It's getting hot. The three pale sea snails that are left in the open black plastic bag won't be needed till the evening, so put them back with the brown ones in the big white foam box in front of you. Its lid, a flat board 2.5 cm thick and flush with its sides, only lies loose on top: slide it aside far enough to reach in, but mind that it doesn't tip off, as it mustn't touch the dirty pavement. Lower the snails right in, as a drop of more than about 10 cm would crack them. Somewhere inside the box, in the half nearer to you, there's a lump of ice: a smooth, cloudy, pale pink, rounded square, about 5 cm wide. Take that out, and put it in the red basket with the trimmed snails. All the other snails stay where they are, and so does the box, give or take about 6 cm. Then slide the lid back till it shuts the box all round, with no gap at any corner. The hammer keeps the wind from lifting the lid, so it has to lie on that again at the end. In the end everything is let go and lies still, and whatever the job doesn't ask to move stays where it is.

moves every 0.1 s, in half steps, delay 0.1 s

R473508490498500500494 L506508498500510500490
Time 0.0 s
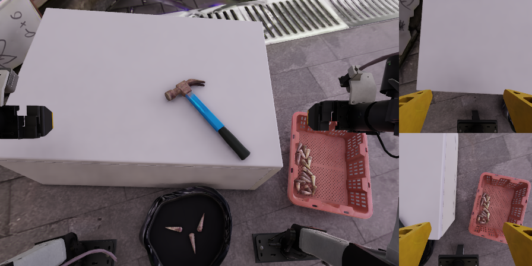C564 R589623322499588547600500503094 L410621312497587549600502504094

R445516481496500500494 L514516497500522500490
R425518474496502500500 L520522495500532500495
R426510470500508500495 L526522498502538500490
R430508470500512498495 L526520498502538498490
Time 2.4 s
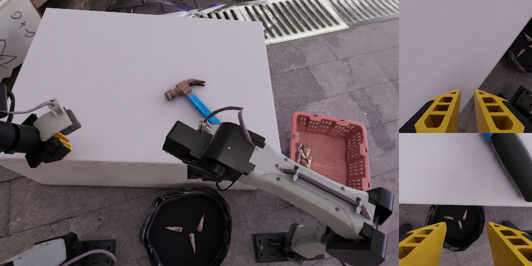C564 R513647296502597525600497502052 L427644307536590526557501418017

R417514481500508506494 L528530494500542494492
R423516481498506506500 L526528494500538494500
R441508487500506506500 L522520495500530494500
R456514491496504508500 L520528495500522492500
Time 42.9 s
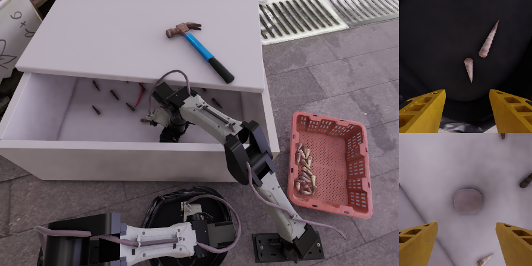C564 R488702342487599499540507591075 L506705254500600500600500507057

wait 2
R504520496 L496520498
R507536490 L492538498
R507554488500500500506 L492554498
R507556484498500498506 L492564498
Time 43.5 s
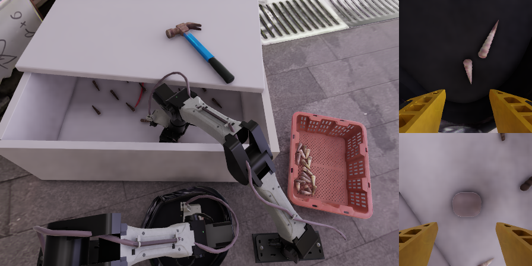C564 R488705342486599500540506591077 L506707254502600501600498507057

R503534488 L490554499498500508500
R505536488 L484554499497500510500
R505544488 L490550497498500508500
R507542486496500496500 L490546497500500508500
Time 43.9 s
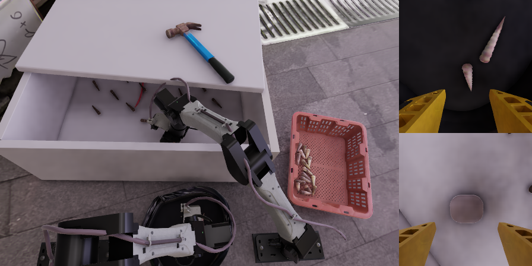C564 R488710342485599501540505591081 L507713254502600500600498507057

R509542484494500496500 L486546497500500508500
R507536486 L488542499500500506500
R505530488 L488540499500500506500
R505530488 L486538499500500508500
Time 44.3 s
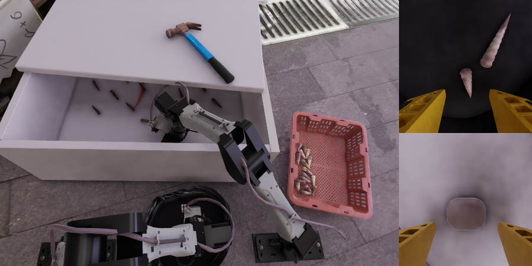C564 R488715342486599500540506591081 L507717254503600500600497507057

R505530490 L490538499500500508500
R505526490 L490534499500500508500
R503524490 L494532500500500506500
R500520494 L498528502
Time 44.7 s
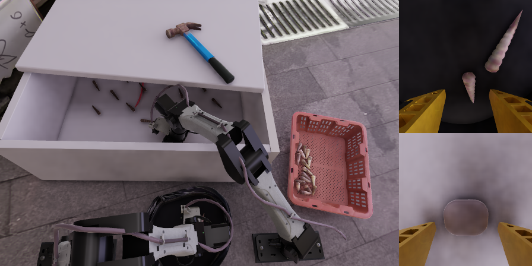C564 R488717342486599499540506591081 L506719254501600500600499507057

R498518496 L500526502
R496516498 L500526500
R494508500 L502522500
R492502502 L504518500
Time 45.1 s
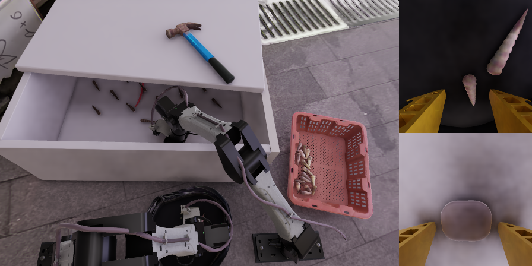C564 R489720341487599498540507591081 L506721254500600500600500507057

R494502500 L506516502
R494502500 L506516502
R494502500 L506516502
R494502500 L506512500
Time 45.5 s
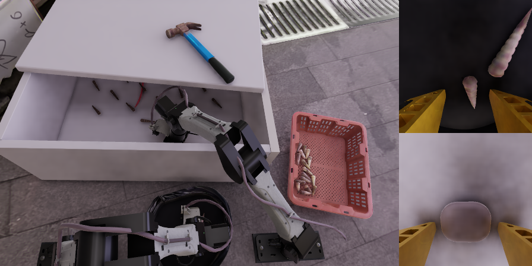C564 R488720341487599498540507591081 L506722254500600500600500507057

R496502500 L506504500
R496502498 L506500502
R496502498
R496502498
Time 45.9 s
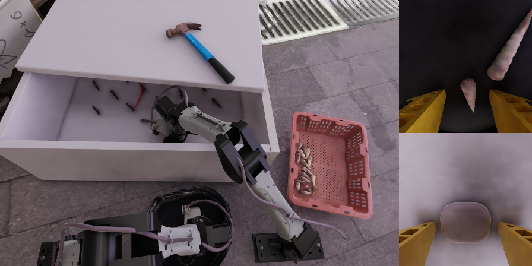C564 R488720341487599498540507591081 L506723254499600500600501507057

hold
hold
hold
hold
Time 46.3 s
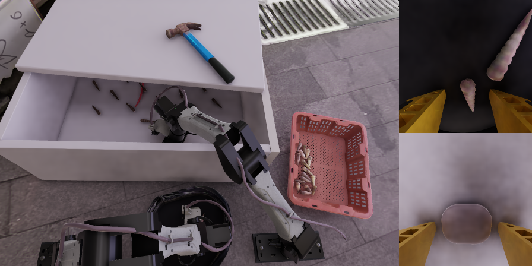C564 R488720341487599499540507591081 L507723254499600500600501507057

R502502498500500500460 L500500500500500500460
R502500500500500500460 L500500500500500500460
R504502496498500498460 L500500500500500500464
R504500496498500498460 L500500500500500500482
